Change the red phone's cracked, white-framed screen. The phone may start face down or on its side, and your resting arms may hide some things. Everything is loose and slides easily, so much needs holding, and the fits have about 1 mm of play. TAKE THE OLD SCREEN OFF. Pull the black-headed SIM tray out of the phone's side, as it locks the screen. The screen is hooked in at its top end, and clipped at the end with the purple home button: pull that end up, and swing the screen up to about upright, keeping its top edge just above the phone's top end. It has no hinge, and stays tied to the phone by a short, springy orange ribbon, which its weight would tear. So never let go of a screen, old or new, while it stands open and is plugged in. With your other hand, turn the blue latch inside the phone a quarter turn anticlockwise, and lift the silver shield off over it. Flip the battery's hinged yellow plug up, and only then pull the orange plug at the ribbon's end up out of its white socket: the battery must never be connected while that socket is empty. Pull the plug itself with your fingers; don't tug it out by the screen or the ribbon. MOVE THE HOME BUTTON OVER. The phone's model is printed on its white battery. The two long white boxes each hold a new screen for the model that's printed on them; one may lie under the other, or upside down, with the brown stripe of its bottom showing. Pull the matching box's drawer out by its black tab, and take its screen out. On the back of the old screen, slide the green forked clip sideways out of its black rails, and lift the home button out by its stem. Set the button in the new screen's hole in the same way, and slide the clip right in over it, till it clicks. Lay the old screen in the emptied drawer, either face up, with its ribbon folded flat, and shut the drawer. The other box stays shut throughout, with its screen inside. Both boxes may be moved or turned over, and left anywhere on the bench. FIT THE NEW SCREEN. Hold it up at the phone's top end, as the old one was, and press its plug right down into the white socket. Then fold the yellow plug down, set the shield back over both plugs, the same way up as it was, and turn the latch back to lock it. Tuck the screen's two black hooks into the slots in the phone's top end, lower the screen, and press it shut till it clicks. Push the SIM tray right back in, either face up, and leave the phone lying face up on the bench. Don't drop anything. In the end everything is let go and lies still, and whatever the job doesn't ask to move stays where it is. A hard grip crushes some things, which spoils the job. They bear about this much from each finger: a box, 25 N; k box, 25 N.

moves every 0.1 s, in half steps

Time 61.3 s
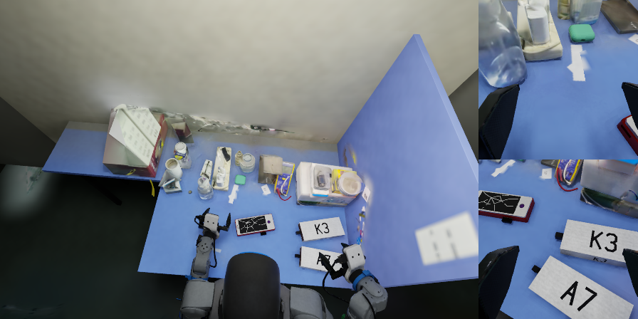C560 R576712285470558576594505533082e574707221 L482739327525533591596498474082e464729243

L508492494498516502500
L515486487496534504500
L521482483494544506500
L521482483494546506500
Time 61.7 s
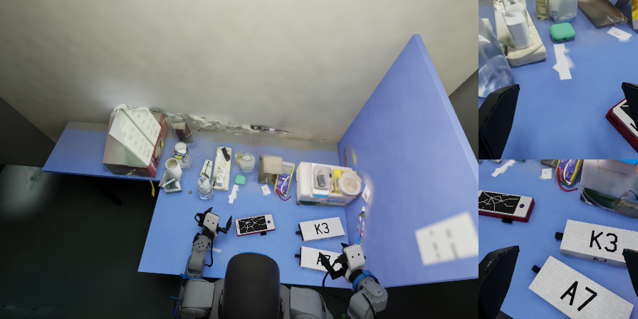C560 R576712285470558576594505533082e574707221 L485737325541536584590500456082e458728244

L521488481494546506500
L517494481494546506500
L517500483494544504500
L515504485496544504500
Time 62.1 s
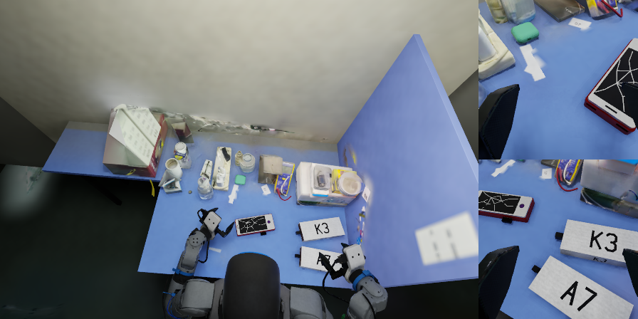C560 R576712285470558576594505533082e574707221 L489736321562540567573501432082e450725249

L515514485496544506500
L517522485496546506500
L517530485494546506500
L515536485496546506500
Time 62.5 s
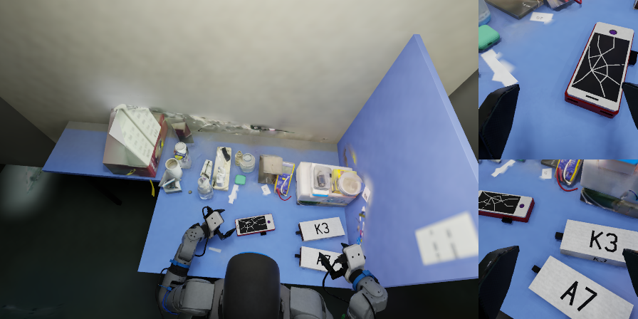C560 R576712285470558576594505533082e574707221 L494740317578544546550501414082e446722254

L511542485496542508500
L508542490498536508500
L504536494498530506500
L502530496498524506500
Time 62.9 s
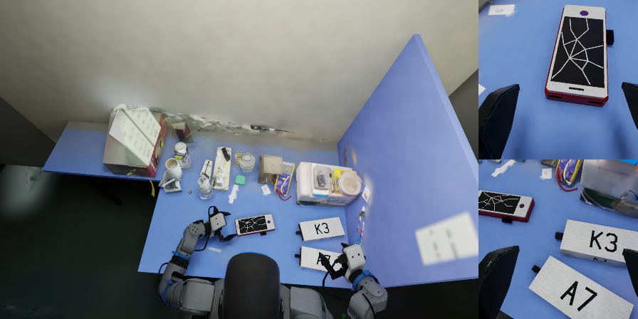C560 R576712285470558576594505533082e574707221 L497746315585546526530500404082e446721259

L498524498498518504500
L496520500500514504500
L496516504500510504500
L498512504500510504500
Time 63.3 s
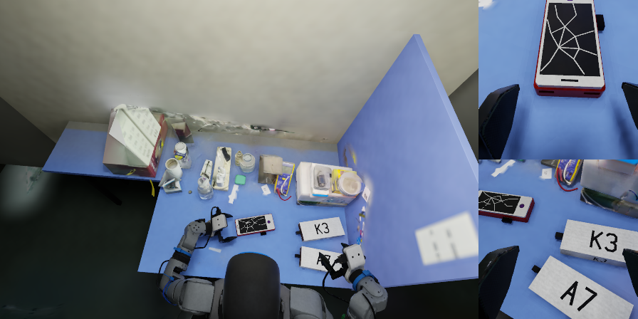C560 R576712285470558576594505533082e574707221 L498751313586549517520499402082e446721261

L498512504500510502500
L498512504500510502500
L496506506
L494500508
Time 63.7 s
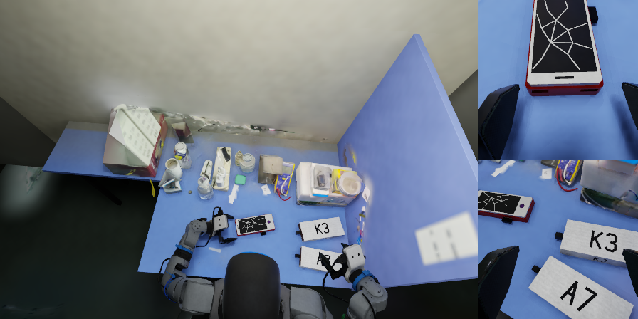C560 R576712285470558576594505533082e574707221 L499753312586550511514499401082e447721263

L494496510
L495494512
L495494512
L493494512
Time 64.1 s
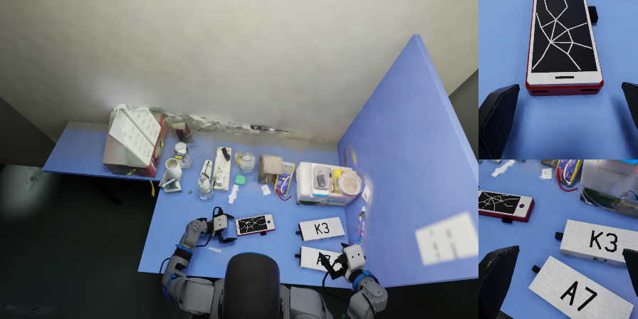C560 R576712285470558576594505533082e574707221 L498753312586550511513499401082e447721264

L494494510
L494494508
L496496504
hold
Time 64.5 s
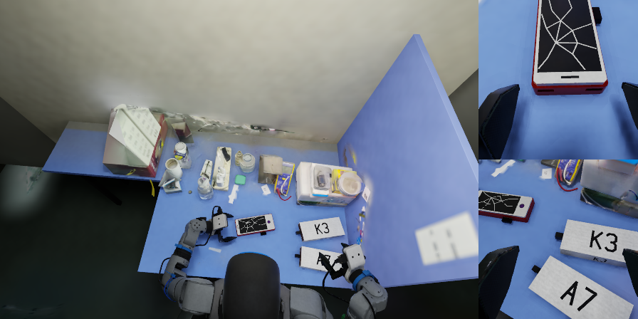C560 R576712285470558576594505533082e574707221 L498752313586549512514500401082e447721264

hold
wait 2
L516510501
L530516505
L538524504
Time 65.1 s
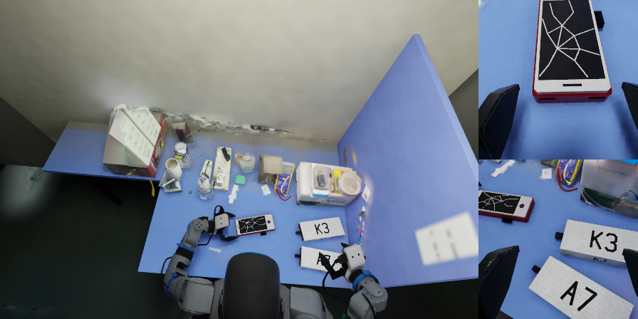C560 R576712285470558576594505533082e574707221 L501753314586549512514500401082e449722265

L524520499
L520518497
L520514499502500500500
L522514501
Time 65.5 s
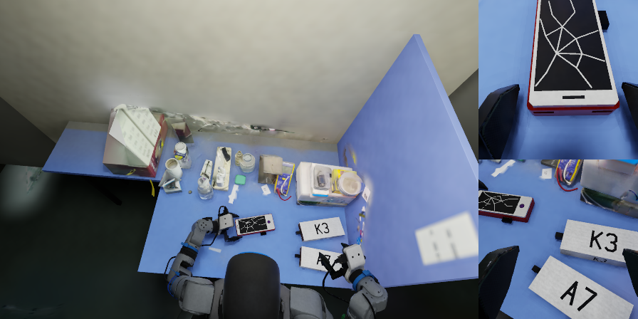C560 R576712285470558576594505533082e574707221 L504756314586549513515500401082e451723265

L520514499
L520512499
L520512499
L520512499
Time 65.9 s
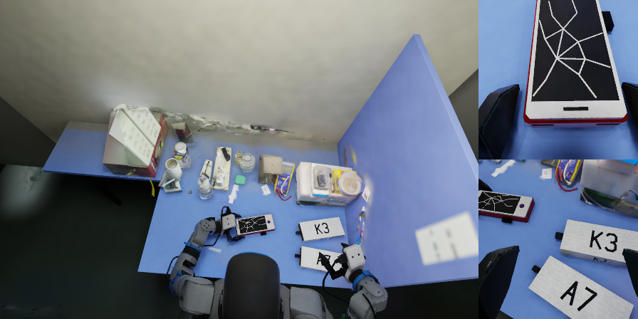C560 R576712285470558576594505533082e574707221 L507757315586549513515500401082e453724266

L516508497
L512506497
L508502498
L508502498
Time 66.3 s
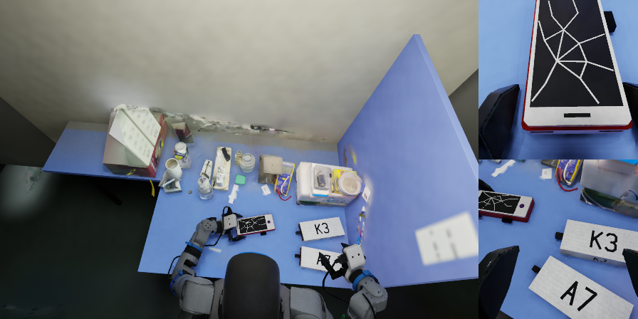C560 R576712285470558576594505533082e574707221 L508758315586549513515500401082e454724266

L506502496
L506502496
L504502498
L504502498
hold
